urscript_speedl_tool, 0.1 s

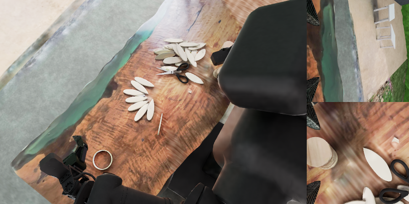R 332 941 417, -10 99 -3, -32 0 95, 95. L -349 805 64, -53 57 62, 75 -2 66, 95. Camera 985, 0 96 27, 100 0 0

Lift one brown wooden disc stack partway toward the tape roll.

speedl(in_tool([-0.038, 0.008, 0.121, -0.02, -0.09, 0.02]), a=5) # right
rq_move(4) # right
speedl(in_tool([0.000, 0.000, 0.000, 0.00, 0.00, 0.00]), a=5) # left
rq_move(0) # left
